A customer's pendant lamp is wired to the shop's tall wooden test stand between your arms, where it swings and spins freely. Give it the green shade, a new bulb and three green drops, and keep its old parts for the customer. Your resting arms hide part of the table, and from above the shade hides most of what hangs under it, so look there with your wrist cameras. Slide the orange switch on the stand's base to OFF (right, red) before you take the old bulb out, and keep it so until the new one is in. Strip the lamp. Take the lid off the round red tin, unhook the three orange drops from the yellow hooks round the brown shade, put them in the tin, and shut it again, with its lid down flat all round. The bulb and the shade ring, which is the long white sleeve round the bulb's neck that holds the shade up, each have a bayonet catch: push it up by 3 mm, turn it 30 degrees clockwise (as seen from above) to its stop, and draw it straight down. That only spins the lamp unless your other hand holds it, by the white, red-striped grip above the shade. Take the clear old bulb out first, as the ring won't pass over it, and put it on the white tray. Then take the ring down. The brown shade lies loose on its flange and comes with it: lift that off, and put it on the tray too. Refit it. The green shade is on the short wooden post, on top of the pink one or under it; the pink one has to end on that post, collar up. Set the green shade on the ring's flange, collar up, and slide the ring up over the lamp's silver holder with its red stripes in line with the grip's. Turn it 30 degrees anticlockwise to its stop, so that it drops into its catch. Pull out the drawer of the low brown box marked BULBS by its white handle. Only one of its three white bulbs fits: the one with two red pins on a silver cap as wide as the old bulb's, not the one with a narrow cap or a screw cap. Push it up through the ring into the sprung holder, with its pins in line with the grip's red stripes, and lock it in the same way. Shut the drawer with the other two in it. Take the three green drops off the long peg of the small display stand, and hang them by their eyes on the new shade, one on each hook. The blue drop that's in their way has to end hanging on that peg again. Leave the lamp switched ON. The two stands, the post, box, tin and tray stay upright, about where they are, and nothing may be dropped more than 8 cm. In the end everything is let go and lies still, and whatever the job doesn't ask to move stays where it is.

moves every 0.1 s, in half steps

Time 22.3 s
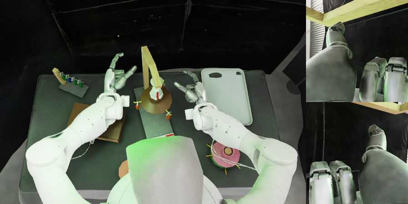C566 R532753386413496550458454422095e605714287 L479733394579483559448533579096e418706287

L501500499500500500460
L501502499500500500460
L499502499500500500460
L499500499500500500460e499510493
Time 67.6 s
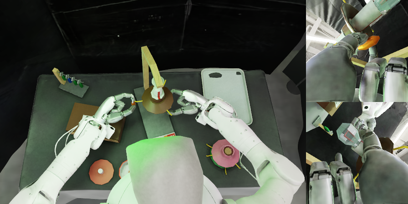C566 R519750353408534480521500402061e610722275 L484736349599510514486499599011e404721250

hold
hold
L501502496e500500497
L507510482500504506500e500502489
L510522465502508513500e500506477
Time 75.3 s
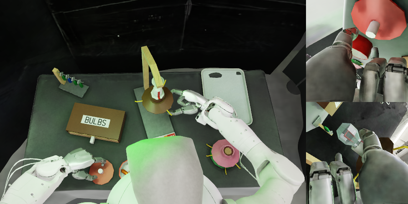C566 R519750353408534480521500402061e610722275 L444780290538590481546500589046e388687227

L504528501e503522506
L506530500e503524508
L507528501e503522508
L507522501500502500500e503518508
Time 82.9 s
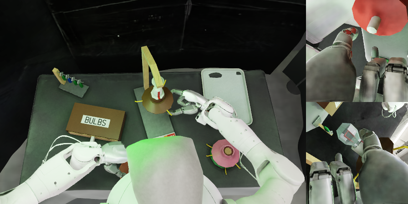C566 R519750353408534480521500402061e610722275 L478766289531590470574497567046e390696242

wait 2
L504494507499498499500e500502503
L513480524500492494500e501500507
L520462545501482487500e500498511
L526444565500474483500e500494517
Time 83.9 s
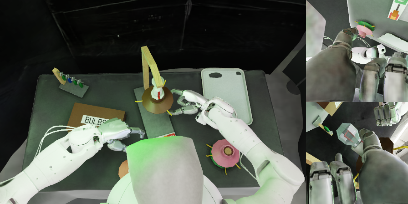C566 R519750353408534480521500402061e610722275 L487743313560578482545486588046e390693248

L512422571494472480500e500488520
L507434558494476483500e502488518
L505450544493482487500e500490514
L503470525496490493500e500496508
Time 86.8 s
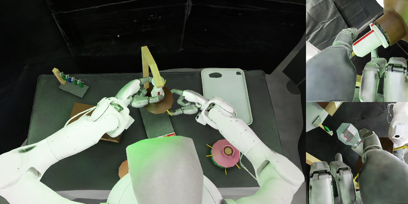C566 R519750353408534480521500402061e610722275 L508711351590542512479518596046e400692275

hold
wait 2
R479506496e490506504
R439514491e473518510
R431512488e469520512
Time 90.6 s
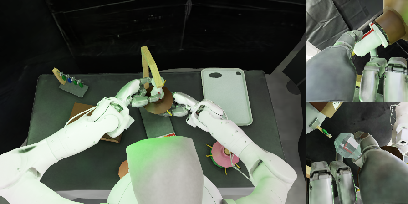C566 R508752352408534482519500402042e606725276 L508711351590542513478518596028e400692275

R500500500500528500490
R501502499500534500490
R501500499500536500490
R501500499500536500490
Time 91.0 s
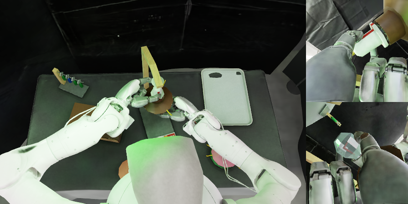C566 R508752352406534506494500400042e609727269 L507711351590542513478518596028e400692275

R501502499500536500490
R501502499500530500490
R501502501500526500490
R500500500500520500490
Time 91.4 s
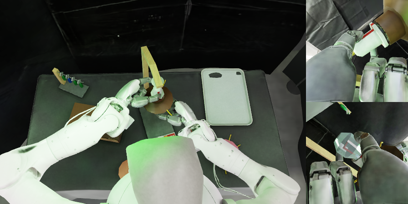C566 R508752351409534525473500404042e609730265 L507711351590542513478518596028e400692275

R500500500499516499490
R501500501501510499490
R501500501501506499490
hold
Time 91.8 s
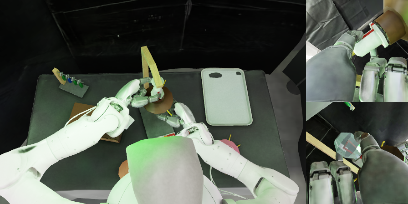C566 R508752351411534531467500406042e608731265 L507711351590542513478518596028e400692275

hold
hold
hold
L501500499500500500537
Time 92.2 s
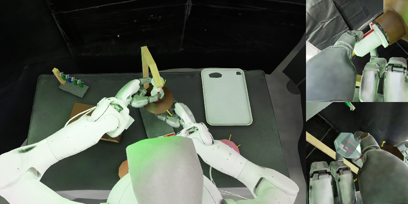C566 R508752351411534531467500406042e608731265 L508711351590542513478518596034e400692275

L501500499500500500537
L500500500500500500518
hold
hold
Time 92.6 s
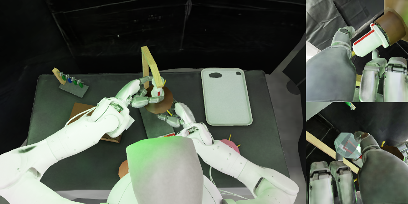C566 R508752352412534532466500406042e608731264 L508711351590542513478518596059e400692275

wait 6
R500522503e493508499
R499570504e477522494
R499604499e466530492
R499586493e472524492
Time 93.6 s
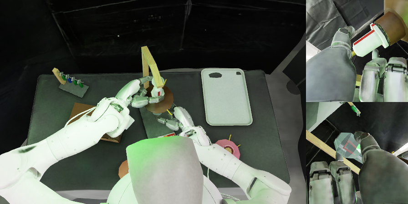C566 R508766352412534532466501406042e604734264 L508711351590542513478518596059e400692275

R497540494e487510496
R499508496
R501502499
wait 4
R507504501500496494490e506494503
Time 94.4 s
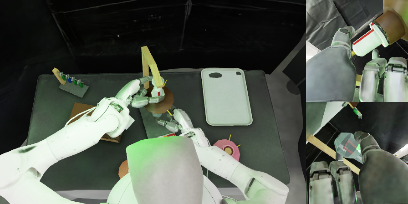C566 R508769352412535531467501406042e603734264 L508711351590542513478518596059e400692275

R530510504506486477490e526478508
R565518511512478456490e548456517
R605526519514474438490e564434518
R646530526511474424490e572420512
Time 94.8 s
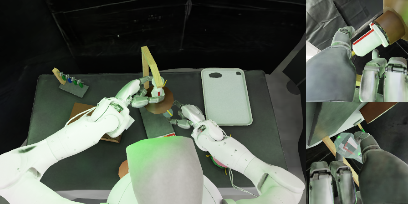C566 R526774354426564520488517402042e613725266 L508711351590542513478518596059e400692275

R684528530506480414490e571412502
R707518527502488415490e565412491
R704504521499496426490e554420483
R670492513498502442490e538438481
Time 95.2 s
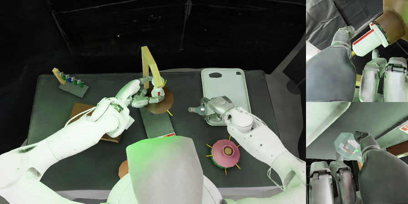C566 R567778359472595516507519402042e625708265 L508711351590542513478518596059e400692275

R608490508498504465490e523464486
R540496503498502487490e507486496
R508500500
hold
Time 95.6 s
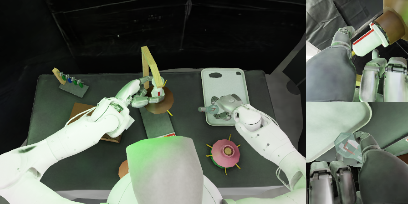C566 R576777359482597516508517402042e628704263 L508711351590542513478518596059e400692275

hold
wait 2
R518504501497500492490e501498501
R564514504493500470490e500490506
R616518508488504446490e501484510
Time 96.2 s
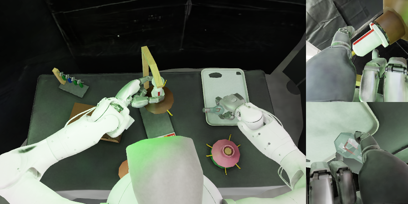C566 R586779359499599512510512401042e628703264 L508711351590542513478518596059e400692275

R647506510485510435490e503482511
R643492506485512441490e501482510
R598486504491510460490e501488507
R538492501497504486490e500494503
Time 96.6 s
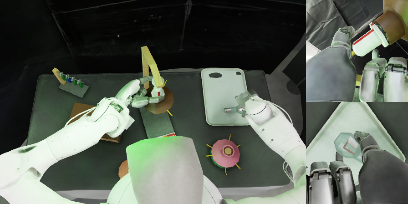C566 R611778360533594502505501400042e628700266 L508711351590542513478518596059e400692275

R507498501
hold
hold
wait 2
R504514501e497506503
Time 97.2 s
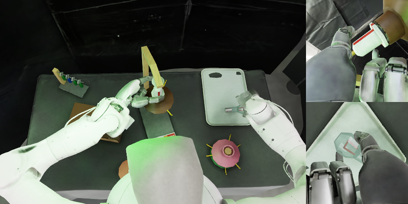C566 R611779361534594502505501400042e628700266 L508711351590542513478518596059e400692275

R514542503e493514507
R516548498e492516509
R507524499e496508504
R500504500
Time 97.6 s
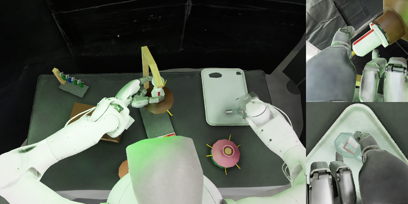C566 R614785361534594502505501400042e627702267 L508711351590542513478518596059e400692275

hold
hold
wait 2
R500500500500500500516
R500500500500500500516
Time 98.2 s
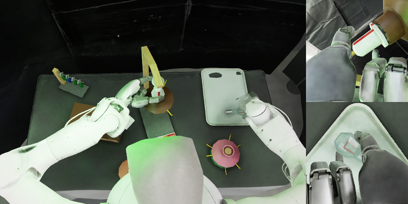C566 R613785361534594502505501400047e627702267 L508711351590542513478518596059e400692275

R500500500500500500511
hold
hold
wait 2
R500482500
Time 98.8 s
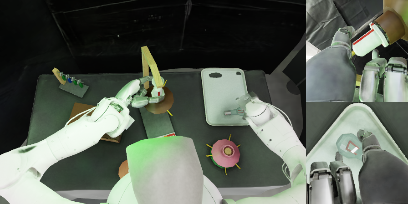C566 R613784361534594502505501400053e627701267 L508711351590542513478518596059e400692275

R500464500
R503448500
R501440499
R501464499
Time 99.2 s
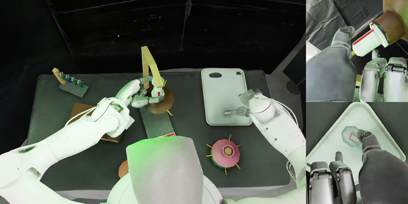C566 R613774361534594503505501400053e629698265 L508711351590542513478518596059e400693275

R503492500
hold
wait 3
L497502500e500504497
L492506500501500499500e496510490
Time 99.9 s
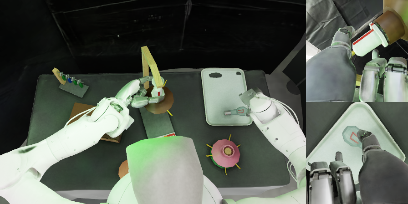C566 R614774361534594502505501400053e629698265 L507711351590541513478518596059e400693274

L483510497504498496500e494520480
L473516496506494494500e490528470
L466522495504494496500e488530460
L458528492506494497500e487530453
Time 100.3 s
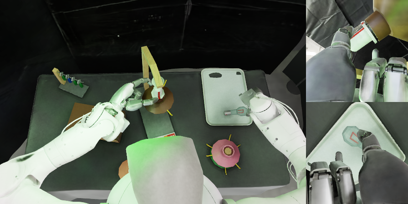C566 R614774361534594502505501400053e629698265 L501714350591538518475514596059e398699267

L450532490507492499500e484528445
L446536486507490501500e485524441
L445538482509492503500e484518439
L445540479509494506500e485510441
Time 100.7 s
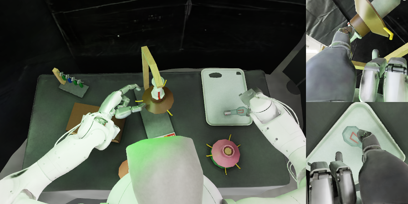C566 R614774361534594502505501400053e629698265 L490722347589537526469508595059e395703255

L450538476507494510500e487504445
L455536475506496511500e488498449
L462532476504498510500e490494456
L472526478504500510500e491492466
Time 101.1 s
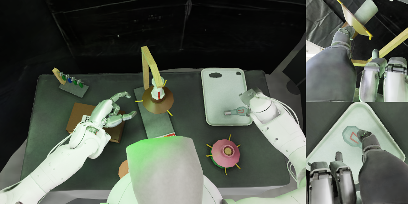C566 R614774361534594502505501400053e629698265 L481728342585543530466500594059e393703245

L480518480504500507500e494494475
L489512489e497496486
L496506496e499498496
hold
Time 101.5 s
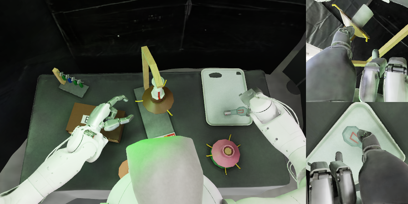C566 R614774361534594502505501400053e629698265 L479730340584544531466498594059e392703242

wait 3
L504504501500498497500e504508501
L516514510501492490500e516538501
L533528515501484482500e535572501
L548536514500478472500e554594500
